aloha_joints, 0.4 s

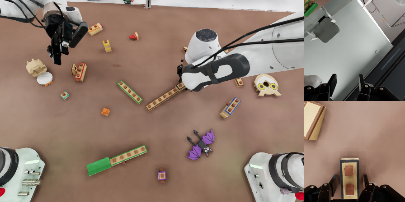R joints 46 26 -7 -129 9 154 87, 414 -190 12, -1 0 -100, -81 -58 1, 53. L joints 6 36 -21 -97 -40 50 1, 334 288 332, -94 -34 9, 31 -69 66, 46. Camera 5 1 790, 37 -2 -93, 2 -100 3
[0.107, 0.629, -0.360, -1.697, -0.699, 0.873, 0.010, 0.51, 0.804, 0.457, -0.128, -2.247, 0.154, 2.690, 1.519, 0.58]

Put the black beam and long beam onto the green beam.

[0.107, 0.629, -0.360, -1.697, -0.699, 0.873, 0.010, 0.52, 0.806, 0.447, -0.129, -2.253, 0.153, 2.688, 1.517, 0.12]
